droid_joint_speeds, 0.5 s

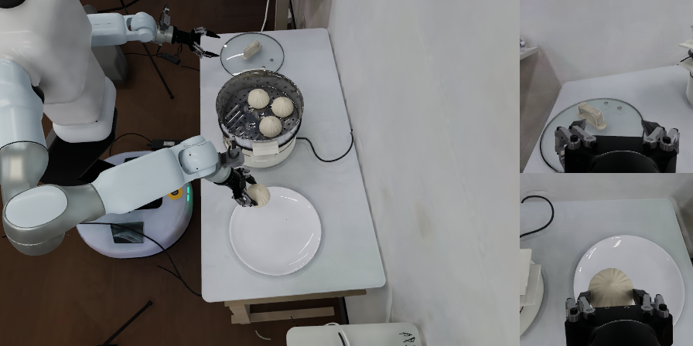R joints 32 20 -83 103 122 -30 39, 538 -356 183, 49 -1 -87, -2 -100 0, 67. L joints 94 -77 -48 -112 -6 12 15, 440 340 121, 93 -3 -38, -9 -98 -15, 90. Camera 514 -785 1184, 4 45 -89, 100 -9 0

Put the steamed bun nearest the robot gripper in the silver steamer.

[0.17, 0.33, 0.14, 0.24, 0.43, 0.00, 0.43, 0.55, 0.00, 0.00, 0.00, 0.00, 0.00, 0.00, 0.00, 0.00]
